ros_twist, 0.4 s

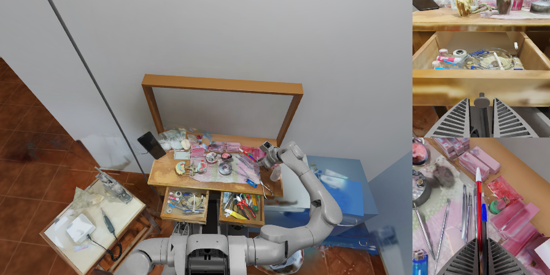R 547 -296 65, 31 29 -91, 69 -72 0, 12. L 209 153 -62, 84 -9 -53, -10 -99 0, 35. Camera -130 -16 1334, 56 2 -83, 1 -100 -2

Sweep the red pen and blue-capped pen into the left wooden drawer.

right_twist: {linear: {x: -0.123, y: 0.040, z: 0.046}, angular: {x: -0.13, y: 0.10, z: 0.39}}
right_gripper: {position: 0.005}
left_twist: {linear: {x: -0.001, y: 0.000, z: 0.000}, angular: {x: 0.00, y: 0.00, z: 0.00}}
left_gripper: {position: 0.036}
